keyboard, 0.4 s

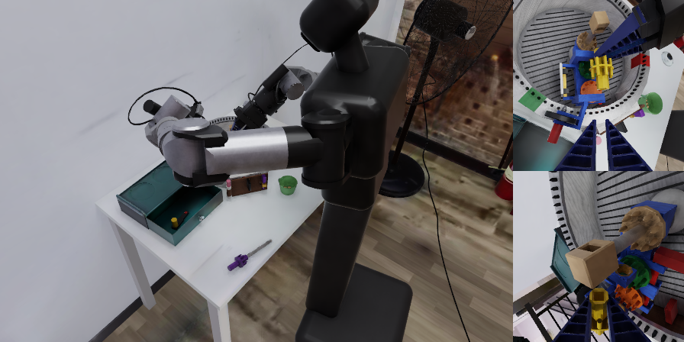R -86 883 1074, -71 67 -20, 69 72 -4, 17. L -125 836 974, 39 74 54, 91 -39 -13, 13. Camera 1044, 0 70 72, 100 -1 0

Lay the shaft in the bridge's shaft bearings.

R> f7 x17 L> x1
